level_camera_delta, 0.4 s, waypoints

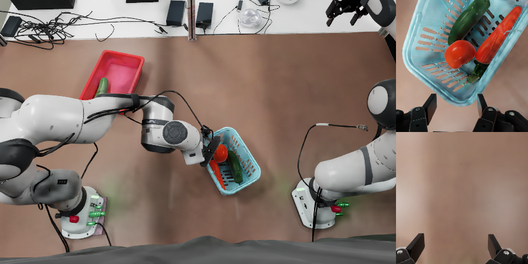R 557 717 775, 2 100 -4, 100 -2 6, 88. L 24 978 374, 25 93 25, -51 35 -79, 60. Camera 1182, 1 92 40, 100 -1 0

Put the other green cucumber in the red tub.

L630493413504555499501
